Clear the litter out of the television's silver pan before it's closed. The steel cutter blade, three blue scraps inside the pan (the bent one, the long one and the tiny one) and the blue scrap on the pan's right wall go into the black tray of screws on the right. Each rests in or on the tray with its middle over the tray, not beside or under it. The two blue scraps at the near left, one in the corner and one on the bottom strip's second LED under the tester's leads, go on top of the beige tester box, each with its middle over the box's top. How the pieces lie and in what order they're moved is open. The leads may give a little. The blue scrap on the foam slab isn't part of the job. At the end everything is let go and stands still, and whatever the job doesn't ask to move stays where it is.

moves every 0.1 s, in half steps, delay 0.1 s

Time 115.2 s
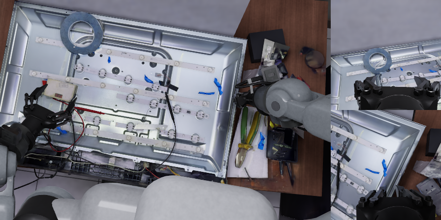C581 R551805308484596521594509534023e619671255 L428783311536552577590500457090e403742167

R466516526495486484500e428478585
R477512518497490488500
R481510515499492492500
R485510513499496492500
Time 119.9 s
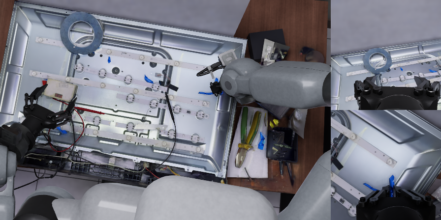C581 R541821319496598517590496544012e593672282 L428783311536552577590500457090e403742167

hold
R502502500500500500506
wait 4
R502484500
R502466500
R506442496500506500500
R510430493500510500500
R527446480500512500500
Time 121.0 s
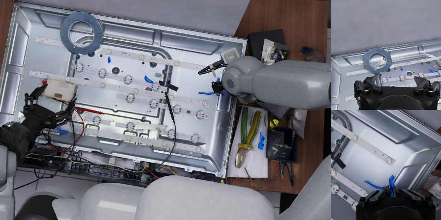C581 R542812317497599516591497541012e596667278 L428783311536552577590500457090e403742167

R544466467500512500500
R555486452498514498500
R557494450498514498500
R555500448496512500500
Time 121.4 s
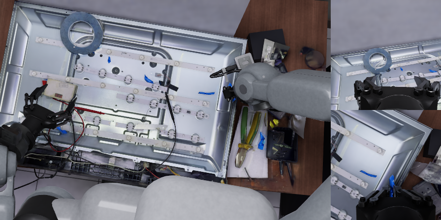C581 R551808309499599515594496533012e603663270 L428783311536552577590500457090e403742167

R557502450498512500500
R555506450498514500500
R553512448498514500500
R553518452498514500500
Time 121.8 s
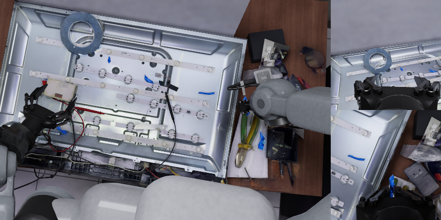C581 R562810299500599514597497525012e610663263 L428783311536552577590500457090e403742167

R553520450498514500500
R551524452498512498500
R549528450496512498500
R549530450496514500500e537526461
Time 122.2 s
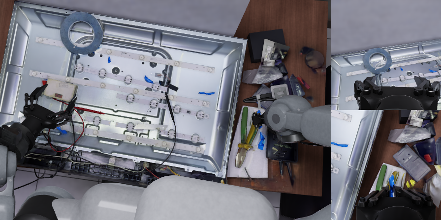C581 R572815290502599512598496517012e617665255 L428783311536552577590500457090e403742167

R549534448496514500500e539528457
R547536451498514500500
R543534453498512500500
R526522466496508500500
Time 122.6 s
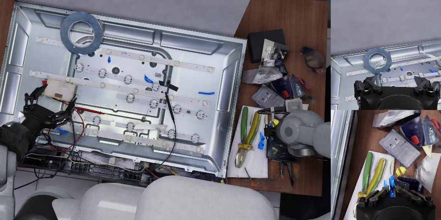C581 R581822281503599511600496509012e623670250 L428783311536552577590500457090e403742167

R517524479498508500500
R515530487500508500500
R517532481498506500500
R513524485
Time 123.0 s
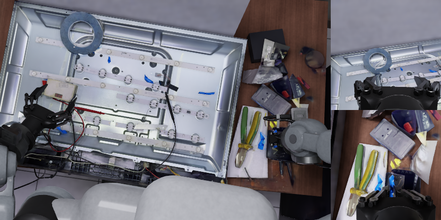C581 R584827277503600509600496504012e624673248 L428783311536552577590500457090e403742167

R508520493
R502520498
R500518500
R498516502
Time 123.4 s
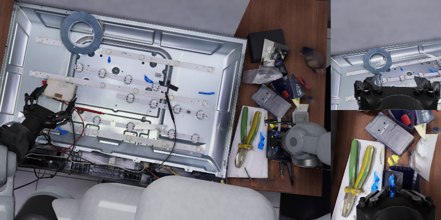C581 R585831276503600509600497503012e625676250 L428783311536552577590500457090e403742167

R500514502
R500514502
R500512502
R498506502
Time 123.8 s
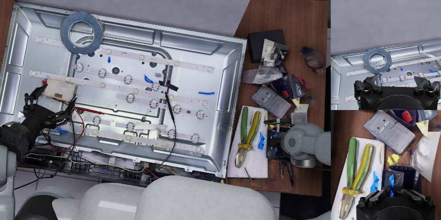C581 R585834276503600509600497503012e624678251 L428783311536552577590500457090e403742167

R498502504
R498500504
R498498504
R498498504
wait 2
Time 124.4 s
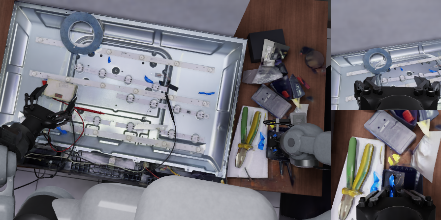C581 R585834276503600509600497503012e624679252 L428783311536552577590500457090e403742167

hold
hold
R500492500500502500514 L511508511492514499460
R500486500500502500505 L521516521482528497460
R500472500500498500500 L511532513476528498460e384472588
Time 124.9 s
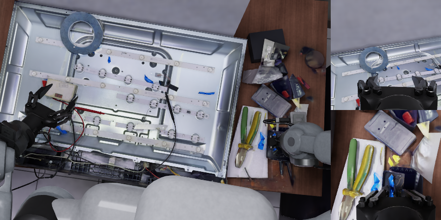C581 R585833277503600509600496503020e624677251 L431785313545557569585496448061e395740173

R500464498500496500500 L502546496472522498460e395448577
R487458513504482502500 L486554469466508500472
R475458520508468505500 L477550454464496501484
R466462526510462505500e497472486 L475540452468484502500
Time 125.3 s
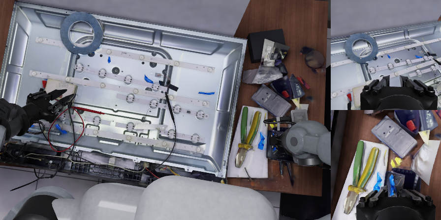C581 R582825279500599512599498517017e624672248 L431794309551569552581481445022e376728187

R464466527508464505500 L475534456470476506500e444378528
R458470529508464505500 L483526457474472506500e462400525
R460470531508462505500 L487522463478472506500
R458470529508462505500 L490518469480470505500
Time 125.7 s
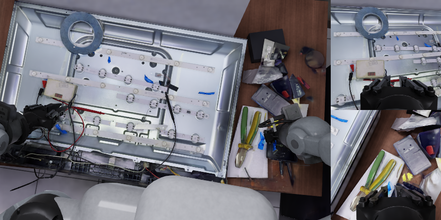C581 R575819285492598517590500543017e622667248 L425800301538579548592476468021e367709191

R462470531508462503500 L492514472482468505500e489470515
R460474529508462503500 L494512474482468507500e491480515
R458474533508462503500e489486511 L494512476484468507500
R458476535508462505500e489490513 L499510480486470505500
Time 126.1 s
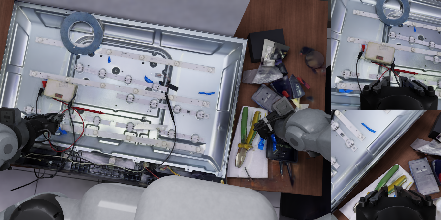C581 R567814290484597519575500566017e619663251 L422803295521587544598479495021e365705195

R459478539510462505500 L499510482486468505500e483482537
R461484539510462503500 L499508484486468505500e476472556
R456486537508462503500 L496510478484468507500
R456494535508462503500 L495510482486468507500
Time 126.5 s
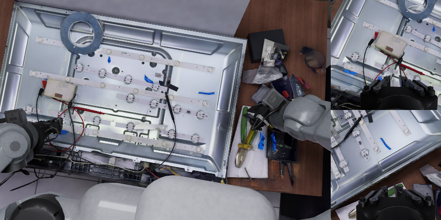C581 R558810298474595520554497584017e615661255 L419806291506592538596484523021e362703202

R456498535508462505500 L499508484486468507500
R456502533506462506500 L499510488486468507500
R460502533508464503500 L501510492488470507500
R475502520504478502500e489510519 L502506494492482503500
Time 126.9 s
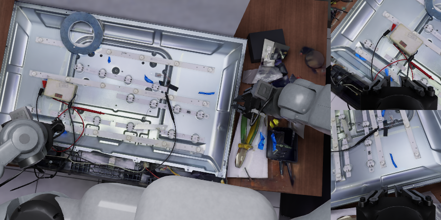C581 R549809306466592518529493595017e611661261 L419808287493595529588492547021e359704213

R479504514502482502500e493512517 L500506496494484502500
R475504518504480502500 L496510498492480505500
R475506520504480502500 L498510498492482505500
R481504513504484502500 L496506500494488504500
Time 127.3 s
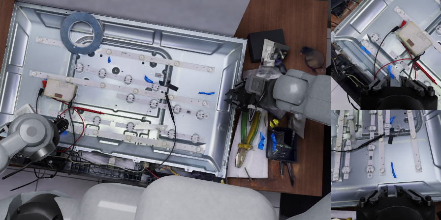C581 R544810310462591515516491598017e608663265 L419809286487596523581497558021e358704222

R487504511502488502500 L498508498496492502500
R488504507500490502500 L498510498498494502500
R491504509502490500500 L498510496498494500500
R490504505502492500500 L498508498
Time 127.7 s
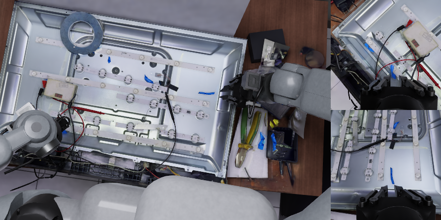C581 R541810312460591514509489599017e606664268 L418811285485597520578499562021e357703228

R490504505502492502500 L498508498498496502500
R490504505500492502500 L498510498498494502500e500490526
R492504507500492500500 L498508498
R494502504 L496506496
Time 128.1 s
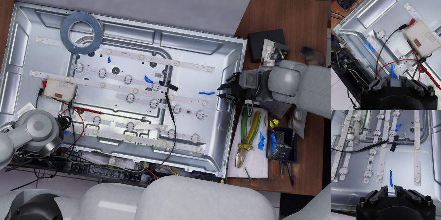C581 R539810314459590512503488599017e605664270 L418812285484597519577500564021e357702231

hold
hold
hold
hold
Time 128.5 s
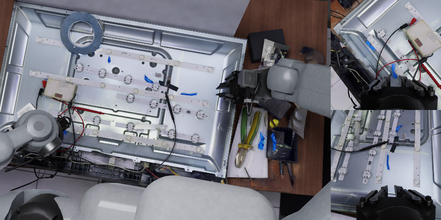C581 R539811314459590512502488599017e604665270 L418812284484597519577500564021e357702231

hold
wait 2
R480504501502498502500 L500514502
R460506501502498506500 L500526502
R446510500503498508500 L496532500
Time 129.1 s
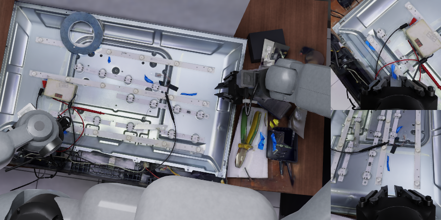C581 R535811314457589513502487599017e603666272 L418815285484597519576500565021e357701234

R442512500503498508500 L496532500
R444518500502498506500 L496532500
R452520501502498506500 L498530500
R464518499e497528514 L498522498498502500500
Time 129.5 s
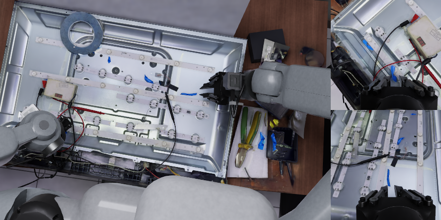C581 R525814315453587514501485599017e601671276 L418821286484597519576500565021e358699241

R478520500500500504500 L498516498
R484520503 L498514498
R492522503 L498512498
R492516503 L500510498
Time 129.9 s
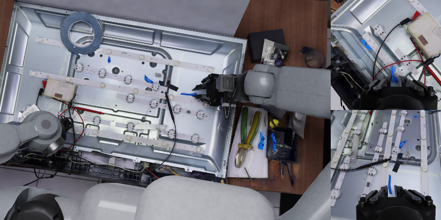C581 R521818315451586514501485599017e600675278 L417824286484597519577500564021e359698245

R492512503 L500508498
R494510502 L500508500
R496510502 L500510500
R498512502 L500510500
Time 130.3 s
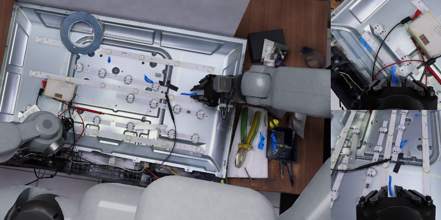C581 R520820315451586514501485599017e599678280 L417826286484597519577500564021e359698248

R496512502 L498510498
R498508502 L498506498
hold
hold
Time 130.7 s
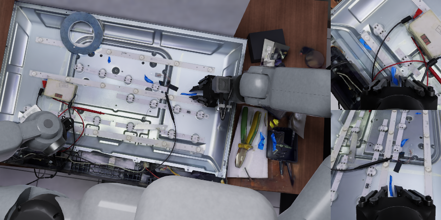C581 R520822315451586514501485599017e598679280 L417827286484597519577500564021e360698250

hold
hold
R500502502502500500488 L502502498500500500488
R500504500502500500488 L502504498500500500488
R500504498500500500493 L500506498498500500491
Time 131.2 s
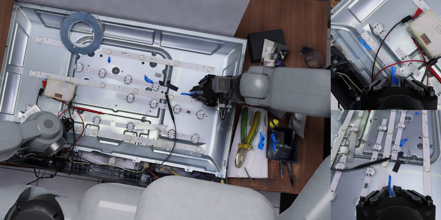C581 R520822315451586515501484599007e598679280 L417827286484597519577500564013e360698250

L500506500
R500502498 L498504500
R500502498 L498504498
R500502498 L498504498500500502505
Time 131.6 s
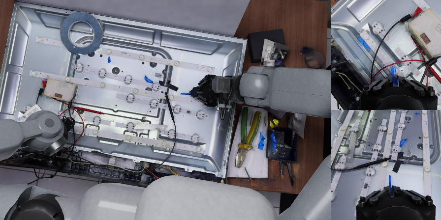C581 R519822315451586515501484599007e598679281 L417828286484597519577500564013e360697252

R502502498 L498502498
L498502498
L498502498
L498502498
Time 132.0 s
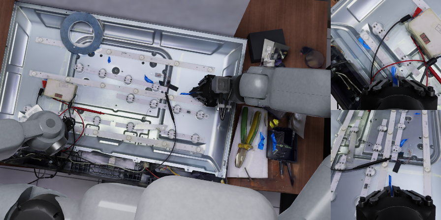C581 R519822315451586515501484599007e598678280 L417828286484597519577501564013e360698250

L498502498
L498502498
L498502498
L498502498
L498502498
L498502498
R500484498 L498484498
R500468498 L498466498
R510448495 L504442506504506500500
R522436494500502498500 L509428515508512499500
R539448485498502496500 L514434533512518501500
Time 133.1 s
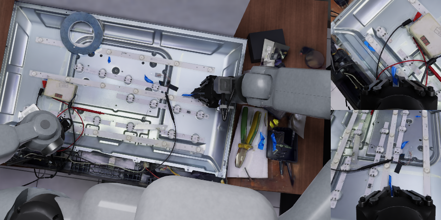C581 R522816312453587513501486599007e601673277 L416819285483597519580502560013e358699241

R547460479500502496500 L518442553514522503500
R556476472500502496500 L517458567514522503500
R556482470500502496500e541482453 L515472575514524503500
R558488472500504496500e541488451 L514482579512524505500
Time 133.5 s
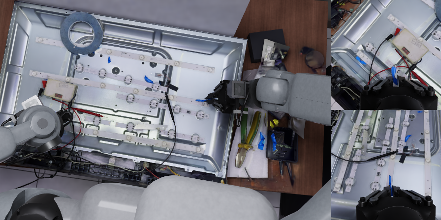C581 R533811306456589512501487599007e606667269 L419811297485594530589500546013e358700239

R556488472498504496500 L512488579513522507500
R556490470 L512496579513522507500
R556490472500502496500 L509502576510520505500
R556492470498504496500 L503522546506512504500
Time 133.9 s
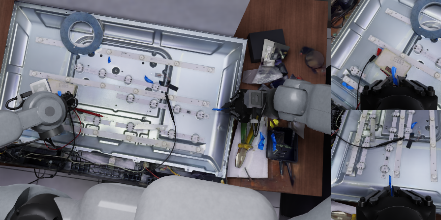C581 R546811299460591511502489599007e613664261 L421810312487591539595500532013e360697251

R554492472498504496500 L499542518
R556496472500504496500e532494448 L498530502
R554498470500502496500e532498448 L498508502
R552502470498504498500 L502498504
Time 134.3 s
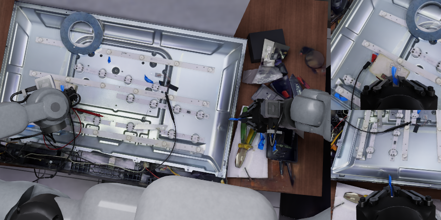C581 R558811292464593509503491600007e617662253 L421816314486591540595501530013e362695258

R552508474500504498500 L504498504
R554514474500502496500 L502496504
R552516474500502496500 L502496504
R552518476500504496500e529518456 L502498504
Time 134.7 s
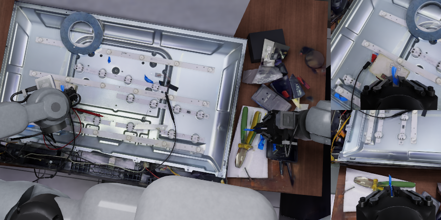C581 R569815284467594508503493600007e622663246 L421816314486591540595501530013e362695259

R555520478500504496500e533524450 L502498504
R551522478500504496500
R553522478500504496500
R553522478500504496500e525526454
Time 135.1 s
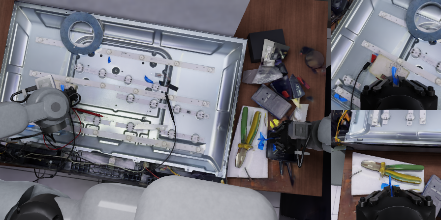C581 R580820277470595506505495600007e626667239 L421816314486590540595501530013e362695259

R551522480500504496500e528530448
R528512492
R518516499500502500500
R516522501500502498500e516532477
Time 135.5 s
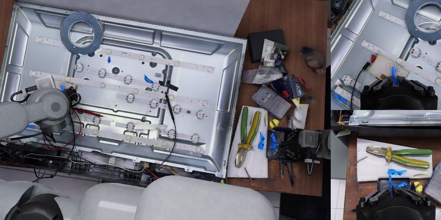C581 R588824273473596506506496600007e630671233 L421815315486590540595501530013e362695259

R516524497e518538471
R506516500
R502514504
R499514508
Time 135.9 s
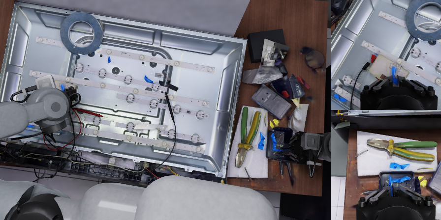C581 R590829271474596505507497600007e632676230 L421815315486590540595501530013e362695259

R499512510e509526485
R499510510e511528479
R497510510
R497510508
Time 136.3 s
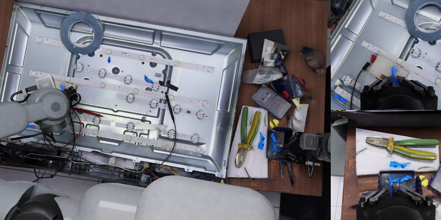C581 R590832272474596505507497600007e633680229 L421815315486590540595501530013e362695259

R499508508
R499504510
R499500510
R499498510e503506492
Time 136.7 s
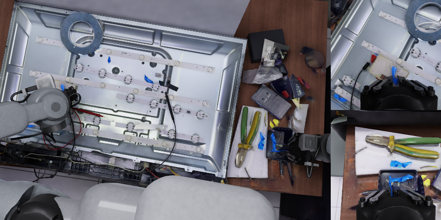C581 R590833271474596505507497600007e633681229 L421815315486590540595501530013e362695259

R499496510e503506492
R499496510
R499496510
R499496510
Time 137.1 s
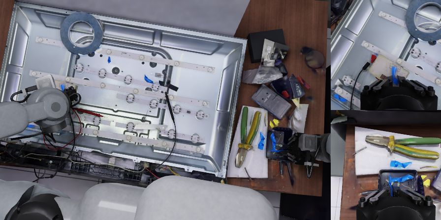C581 R590833272474596505507496600007e633682229 L421815315486590540595501530013e362695259

R499498508
R500498504
hold
hold
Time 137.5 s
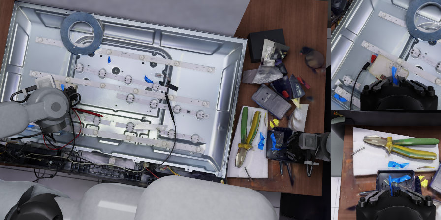C581 R590833273473596506507496600007e633682228 L421815315486590540595501530013e362695259

hold
hold
R500494498500500498513 L500492500500500500514
R500486500500500498513 L500486500500500500513
R494472500500500500510 L498476496500500500510
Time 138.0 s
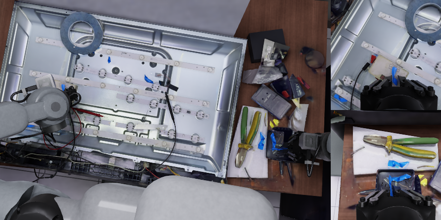C581 R590832273474596506507496600017e634681227 L421814315486590541595501530023e362696256

R494462502 L496470494
R475458514502504504500e509504453 L479480481502506500500
R458460525504508504500e509514457 L464492466504514500500
R440462534506512506500 L454502449504514498500
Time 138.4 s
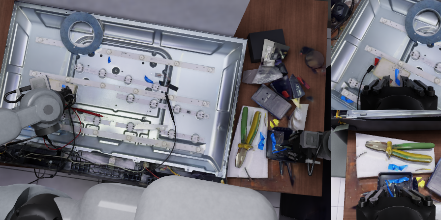C581 R587825274474596507510496599019e634680222 L417810312488589543597501524025e359699241

R434464533504510506500 L454502449504516498500
R434466533504510506500 L450506447502516500500
R436468529504508504500 L448506447504516500500
R436472529504508504500 L448506447504516500500
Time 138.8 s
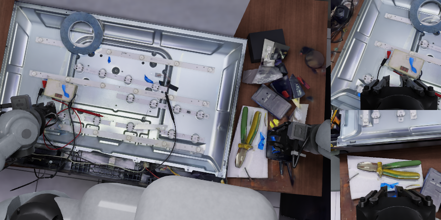C581 R575818281472595512519493598019e634681222 L408810303496587549600499510025e360704211

R434474529504508504500 L446508446502514502500e522448416
R434478527502508504500 L444510448502514502500e520434438
R430480525502508504500 L440514444502516502500
R432486527502508504500 L440520446502516502500
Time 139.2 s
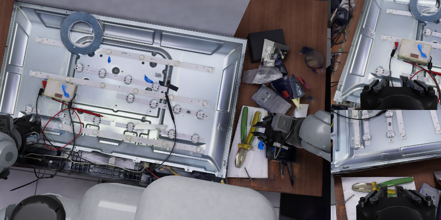C581 R563813287471594517528491596019e633681229 L399811295503585552600499496025e364696194

R430488525502508504500 L442524450500514502500
R430492525502508504500 L453530459500512502500
R427496523502506504500 L464534468500510502500e514508475
R427500523502506504500e468496580 L478524477e514522471
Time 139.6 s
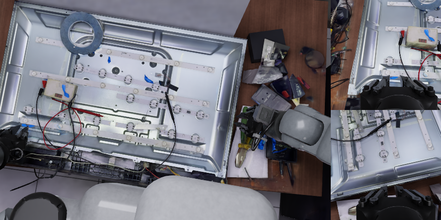C581 R550811294469593522536490593019e630682240 L391816287508584553599500484025e367691188

R427500523502506504500e462496585 L487510493
R429500523502506502500 L496502498
R428502525502508502500 L496504496
R426502525502508504500 L496502494
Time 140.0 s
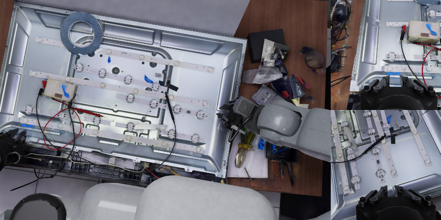C581 R537811300469591527544489589019e623682254 L390817287508584553599500485025e369693185

R426502525502506504500e451506574 L496502494e507510487
R428502527502508504500e445502574 L498502496e507512487
R430502527502506502500
R428502527502506502500
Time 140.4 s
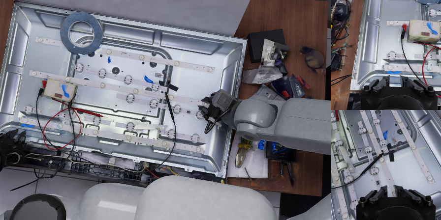C581 R523811306469590530550489586019e615685266 L390817287508585553599500485025e369694184

R428502529504508504500
R426502527504508504500
R428502525502508504500e440514554
R424500527502508504500e437512552
